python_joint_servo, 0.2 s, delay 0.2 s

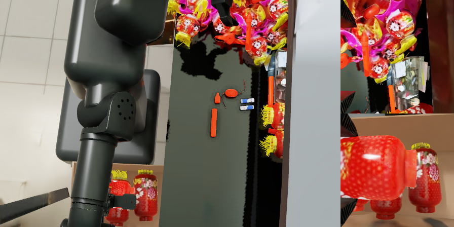R joints -43 -93 139 -115 -81 -7 -10, -54 -395 -49, 0 20 -98, 3 -98 -20, 87. L joints 1 40 8 -137 120 74 81, 375 235 222, 61 -10 -79, -14 -99 1, 94. Camera 186 -484 1554, -2 25 -97, 100 8 0
right.servo_j([-0.754, -1.630, 2.420, -2.004, -1.421, -0.128, -0.173])
right.gripper.move(0.087)
left.servo_j([0.018, 0.689, 0.143, -2.391, 2.094, 1.285, 1.422])
left.gripper.move(0.094)

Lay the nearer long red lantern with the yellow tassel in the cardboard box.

right.servo_j([-0.657, -1.328, 2.471, -1.760, -1.590, -0.331, -0.149])
right.gripper.move(0.061)
